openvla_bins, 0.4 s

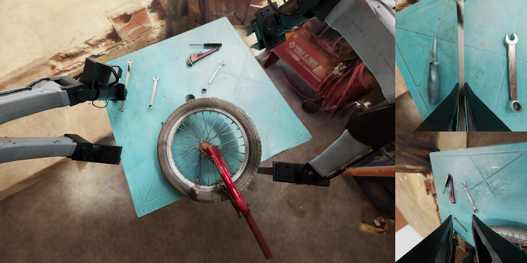R 178 -300 474, -25 -21 95, 44 84 30, 35. L -334 -180 660, 7 -26 96, 100 7 -5, 11. Camera 632, -5 -24 -97

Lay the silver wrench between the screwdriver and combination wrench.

128 128 128 128 128 128 89 129 130 135 129 127 128 0
